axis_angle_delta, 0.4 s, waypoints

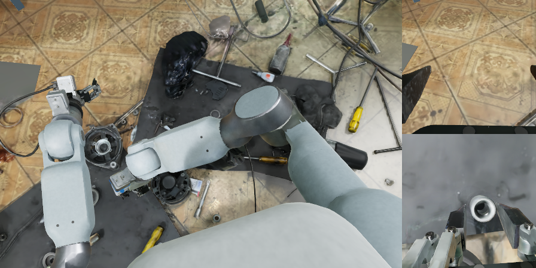R 336 166 32, -2 27 -96, 97 25 5, 35. L 671 226 219, 81 -10 -57, -13 -99 -1, 101. Camera 100 13 1183, 29 -9 -95, -31 -95 0

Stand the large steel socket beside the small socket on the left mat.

right position: -0.1 -0.3 1.1; rotation: -0.98 0.11 0.18 0.1; gripper: 3.9
